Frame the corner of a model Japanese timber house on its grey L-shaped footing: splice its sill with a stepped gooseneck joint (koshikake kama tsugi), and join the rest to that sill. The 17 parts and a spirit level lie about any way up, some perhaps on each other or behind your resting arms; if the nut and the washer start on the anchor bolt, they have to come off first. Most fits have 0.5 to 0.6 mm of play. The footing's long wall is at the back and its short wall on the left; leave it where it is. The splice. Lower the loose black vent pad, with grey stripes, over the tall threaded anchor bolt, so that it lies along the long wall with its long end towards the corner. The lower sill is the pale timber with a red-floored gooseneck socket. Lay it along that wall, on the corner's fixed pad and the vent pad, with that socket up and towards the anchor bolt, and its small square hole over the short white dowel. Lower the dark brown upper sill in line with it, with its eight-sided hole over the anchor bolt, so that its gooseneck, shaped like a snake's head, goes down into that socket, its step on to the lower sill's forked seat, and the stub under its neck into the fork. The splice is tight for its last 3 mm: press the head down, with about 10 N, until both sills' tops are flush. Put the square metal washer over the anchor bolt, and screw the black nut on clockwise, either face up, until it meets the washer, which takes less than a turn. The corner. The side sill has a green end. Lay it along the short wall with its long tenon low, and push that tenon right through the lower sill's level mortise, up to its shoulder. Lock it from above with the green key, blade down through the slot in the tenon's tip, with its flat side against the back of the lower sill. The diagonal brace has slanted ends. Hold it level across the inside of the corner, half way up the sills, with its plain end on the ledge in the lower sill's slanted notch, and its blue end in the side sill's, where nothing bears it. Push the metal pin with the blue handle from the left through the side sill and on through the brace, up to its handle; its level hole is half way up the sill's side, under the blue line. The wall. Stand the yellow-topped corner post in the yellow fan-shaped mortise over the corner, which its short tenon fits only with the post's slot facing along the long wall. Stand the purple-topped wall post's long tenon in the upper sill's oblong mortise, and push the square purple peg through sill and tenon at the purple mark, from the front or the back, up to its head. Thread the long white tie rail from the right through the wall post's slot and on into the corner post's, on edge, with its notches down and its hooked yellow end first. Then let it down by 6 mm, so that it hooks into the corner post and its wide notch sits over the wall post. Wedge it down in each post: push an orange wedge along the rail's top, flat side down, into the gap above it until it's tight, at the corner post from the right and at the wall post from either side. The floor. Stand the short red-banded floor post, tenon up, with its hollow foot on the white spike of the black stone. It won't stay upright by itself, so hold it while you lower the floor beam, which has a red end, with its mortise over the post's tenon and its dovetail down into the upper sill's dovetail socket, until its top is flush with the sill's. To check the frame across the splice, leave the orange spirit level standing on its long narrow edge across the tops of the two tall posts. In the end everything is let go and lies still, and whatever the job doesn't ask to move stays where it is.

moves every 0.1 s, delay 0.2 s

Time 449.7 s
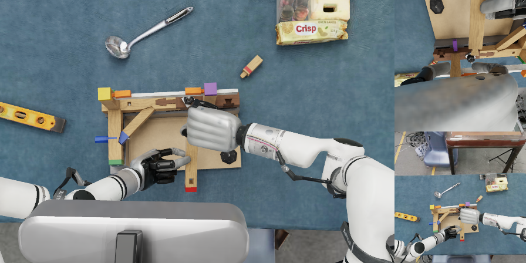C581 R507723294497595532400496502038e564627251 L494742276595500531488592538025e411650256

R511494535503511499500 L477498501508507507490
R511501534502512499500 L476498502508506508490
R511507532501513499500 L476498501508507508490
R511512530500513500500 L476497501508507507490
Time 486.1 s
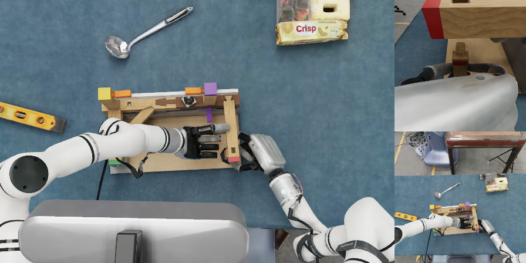C581 R523773280413549496495500600022e583690237 L519752295592500540500600500025e431664261

hold
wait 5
L500501500499502501490
L500501499499503502490
L500502499499503502490
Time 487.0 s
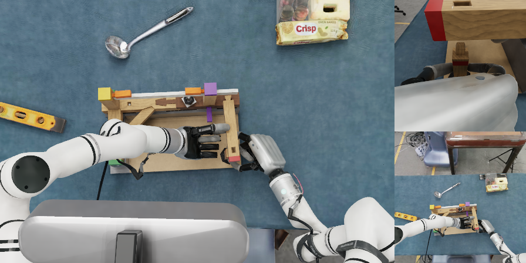C581 R523773280413549496495500600022e583690237 L519752295592501539499600500025e432664261

L500502497499503502490
L500503499
L501503499
L500505499
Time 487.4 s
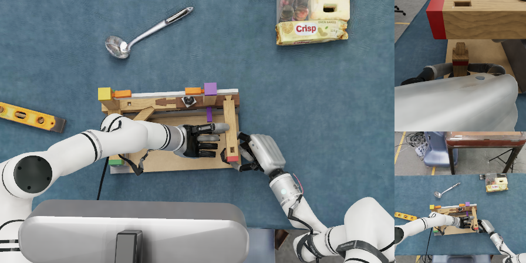C581 R523773280413549496495500600022e583690237 L519753295593503537497600499025e433664261

L500505499
L499506499
L499507499
L499507499
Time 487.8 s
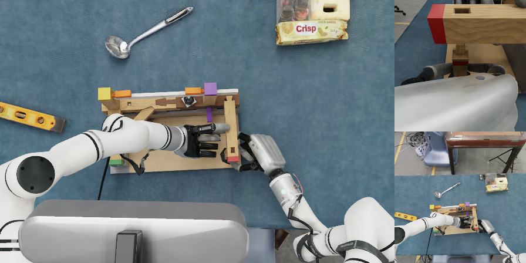C581 R523773280413549496495500600022e583690237 L519754295593503537497600499025e433665260

L499507499
L499507499
L499506499
L499506499
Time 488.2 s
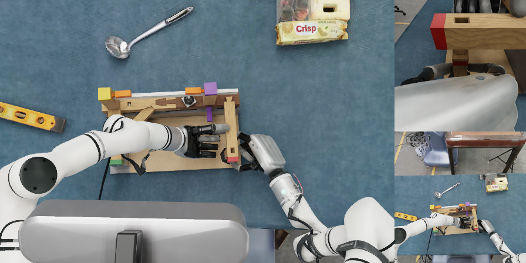C581 R523773280413549496495500600022e583690237 L520756295593503537497600499025e434667260

L499507500
L499508499
L499508499
L499507499
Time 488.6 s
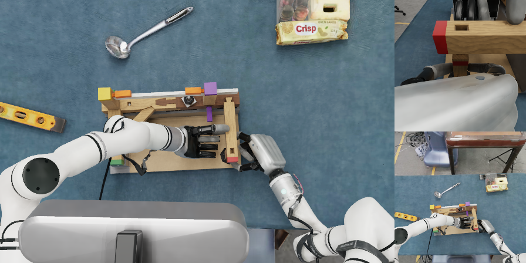C581 R523773281413549496496500600022e583690237 L520758295593503537497600499025e434669260

L499506500
L499505500
L499504500
L499502500
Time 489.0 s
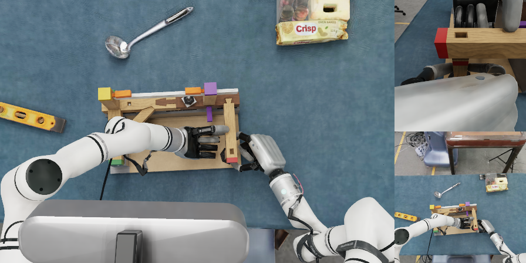C581 R523773280413549496495500600022e583690237 L519760295593503536497600499025e435671259

L499502500
hold
hold
hold
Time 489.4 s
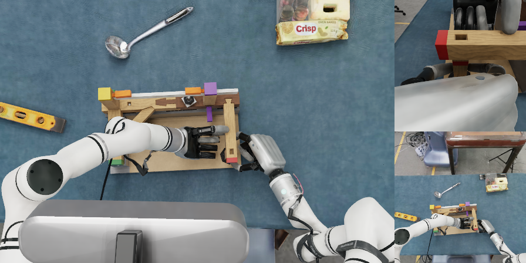C581 R523773280413549496495500600022e583690237 L519760295593503536497600499025e435671259

R500500500500500500514 L500501500500500501514
R500500500500500500505 L500501500500500501506
L500500500500500500505
L499500499
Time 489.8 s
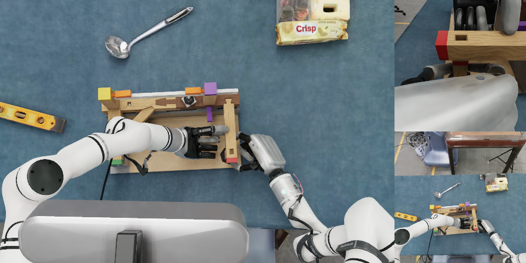C581 R523773280413549496495500600022e583690237 L519761295593504536496600499026e435671259

hold
hold
R501500501500500500515 L499500499500501500515
R502499501500500500515 L498500499500500500515
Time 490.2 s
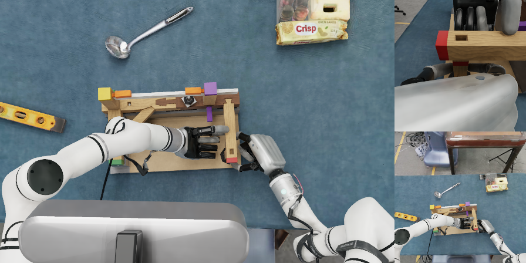C581 R523773280413549496495500600023e584690237 L519761295593503537497600499026e435671259

R508497501500500499509 L493500497500500500510
R513494501 L488500496500500500505
R518492502 L485500495
R517492502 L486500495
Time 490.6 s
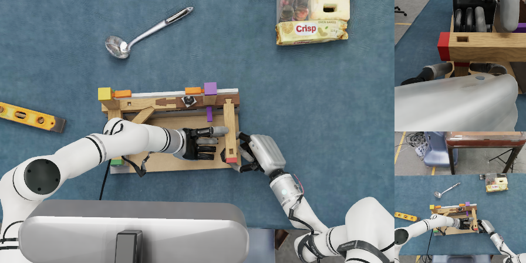C581 R523772280413549495495500600030e584689237 L518761294593504536497600499035e433671259

R516494502 L488500495
R513495502 L490500497
R512496502 L492499497
R511496501 L492500498
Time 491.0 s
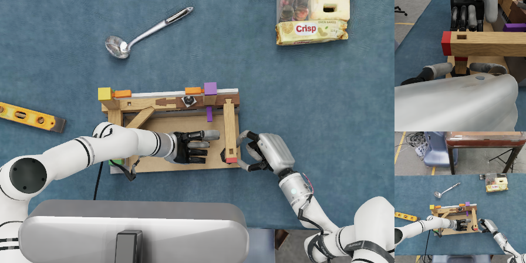C581 R528769280413549495495500600030e587686237 L513761292593504536496600499035e428669259

R511496501 L492500497
R511496501 L492500498
R510496502 L494499498
R508498502 L497500499
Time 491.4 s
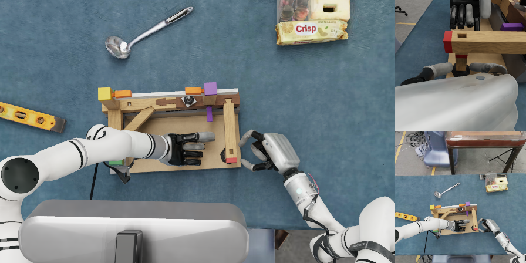C581 R531768280413549495495500600030e588684237 L510761290593504536496600499035e426669259

R505499501
R504500501
R504500501
R505500502
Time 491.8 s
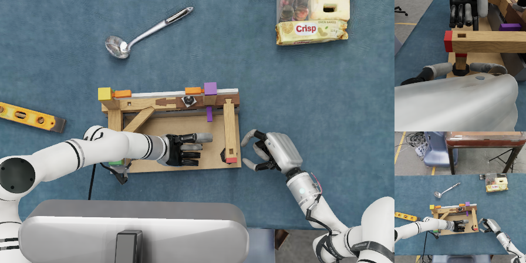C581 R532767281413549495495500600030e589683237 L508761290593504536496600499036e424668259

R505500502
R503500501
R502500501
hold
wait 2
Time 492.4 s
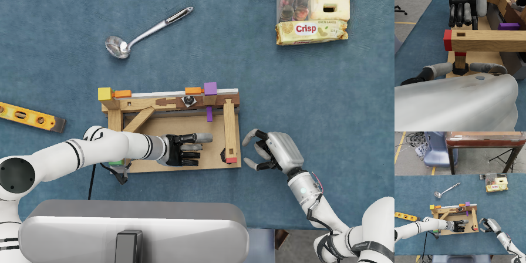C581 R533767281413550496495500600030e589682237 L508761290593504536496600499036e424668259

hold
R507495501502498497500 L495492501500501504526
R514490503504495494500 L490485501500502507526
R523481506507492490500 L483472503502505513515
R528475507509489487500 L477465502501506517506
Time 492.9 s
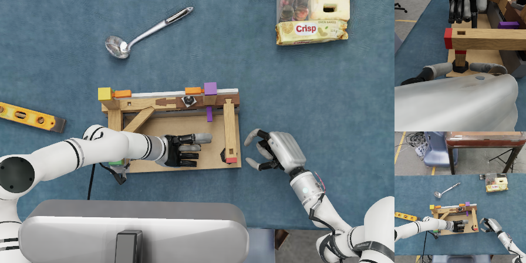C581 R536765281416553494492498600030e590679237 L506758290593508535492600499056e426661260

R532472508510488486500 L475460504502507519500
R531473508510488486500 L474461503501506519500
R532473508510488486500 L474460501501506519500
R532473508510488485500 L474460502501506519500
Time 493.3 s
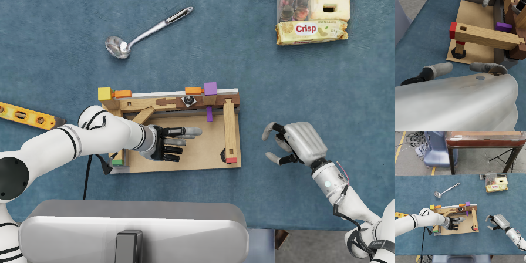C581 R546757284426567490478490597030e593668239 L498746291592529528470595501058e431643259

R532473508510488485500 L474460503501506519500e511471487
R532473508510488486500 L474460504502506519500e511477488
R532473508510489486500 L470465506503507518500
R532473508510489485500 L467469508503508516500
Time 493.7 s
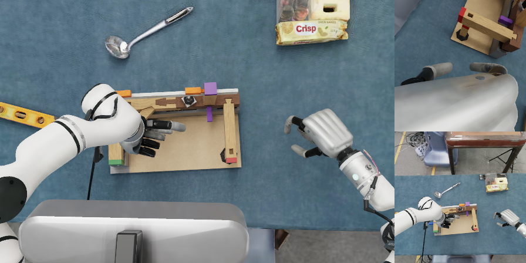C581 R559746287443582490459483590030e594656239 L487730291582552521445584505058e437628254

R527477507508489487500 L464481511504509513500
R523480506507491489500 L466489512505509510500
R521482505507492490500 L466494512504508509500
R517486504505493493500 L466494512504508508500
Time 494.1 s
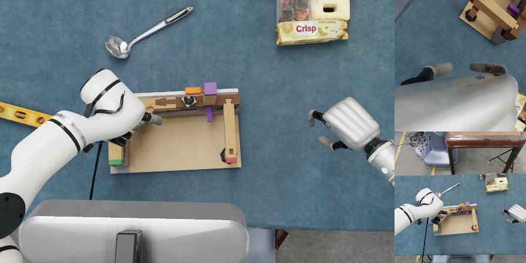C581 R571737290461592494444482581030e594648238 L473721294572568514431570517058e438622251

R512489503504494494500 L465495513504509508500
R510491502504495495500 L465495513505509508500
R506494502502497497500 L479497508503505505500
R502498500 L479497507503505505500e489499499
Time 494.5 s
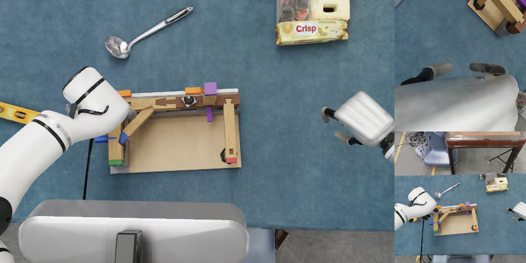C581 R578731292471596497435482574030e595646237 L459719299565576508426560530058e435620250

L473496510504508506500e486498498
L465495513504509508500
L480496508503505504500
L479497508503505504500
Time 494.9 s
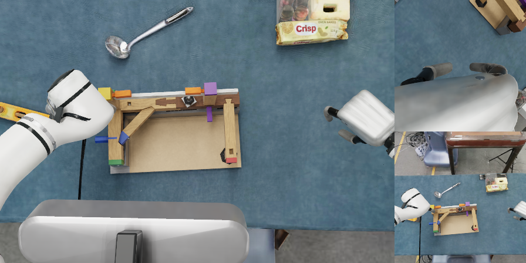C581 R579730292472596498434482573031e595645237 L447717303558582505425550542058e431619248

L473497510504509506500
L467496512505509507500
L469497511505510507500
L467497512505511507500
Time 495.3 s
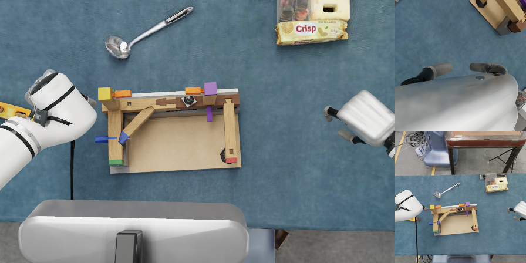C581 R579730292472596498434483573031e595645237 L438716306552585503426544551058e427617247

L471497511505510506500
L471497511505510506500
L469497512505511506500
L470497510504510506500e482500494
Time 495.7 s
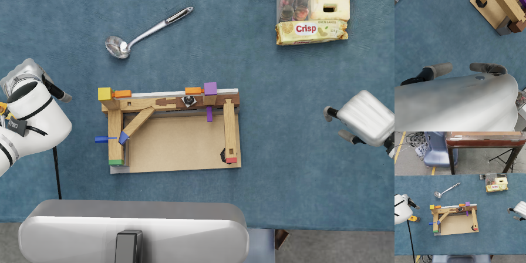C581 R579730292472596498434483573031e595645237 L424715310543590502432532566058e421616244

L470498510505511506500e482500494
L469499511505513507500
L475499508504510506500
L477503506504511506500
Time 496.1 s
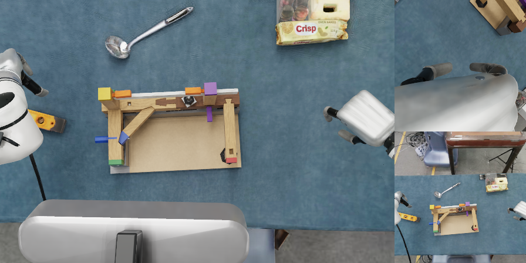C581 R579730292472596498434483573031e595645237 L411715315535594501442521579058e415615242

L475507506505515507500
L470510504504517508500
L472510503504518508500
L473510504504518508500
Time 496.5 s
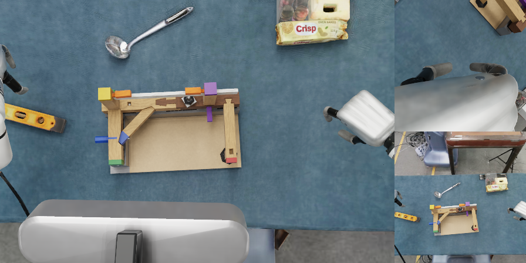C581 R579730292472596498434483573031e595645237 L403717317527596501454512588058e410616240

L473511504504518509500
L479520501503516507500
L483528498503515506500
L491525497501511503500
